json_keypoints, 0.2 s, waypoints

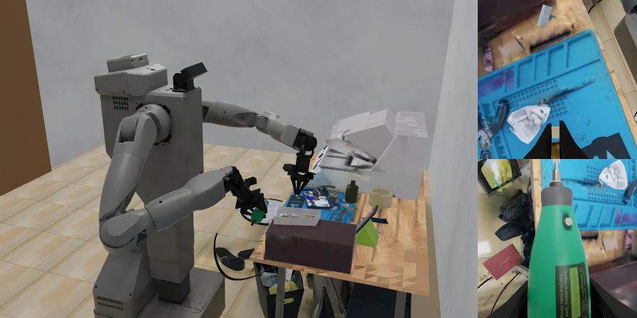R 467 -144 88, 43 42 -79, 89 -6 46, 48. L 580 11 122, -6 -44 -90, -92 38 -13, 7. Base. Head 0 57. Camera 891 -1664 882, -30 89 -34, 95 32 0
{"right": {"points": [415.0, -195.4, 183.1, 436.9, -142.5, 72.3, 497.4, -146.4, 103.4]}, "left": {"points": [587.2, 63.6, 229.4, 567.9, 16.3, 119.9, 592.5, 6.0, 123.4]}, "base": [0.0, 0.0, 0.000], "head": [0.000, 0.999]}

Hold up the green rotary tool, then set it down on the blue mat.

{"right": {"points": [410.6, -165.5, 184.6, 456.6, -113.8, 85.7, 479.0, -117.1, 97.7]}, "left": {"points": [587.4, 86.2, 236.7, 568.3, 30.3, 131.6, 590.7, 22.6, 134.3]}, "base": [-0.1, 0.0, 0.001]}
